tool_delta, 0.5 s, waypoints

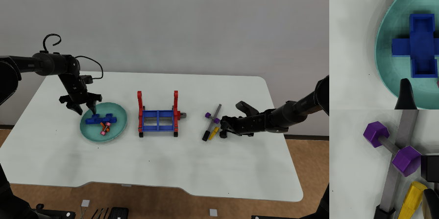R 247 626 350, -40 85 35, 85 49 -20, 10. L -304 562 390, 0 99 -10, 100 0 6, 47. Camera 658, 0 82 58, 100 0 0

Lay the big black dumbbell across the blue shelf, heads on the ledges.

R471322501512521470490 L500500500500500500499
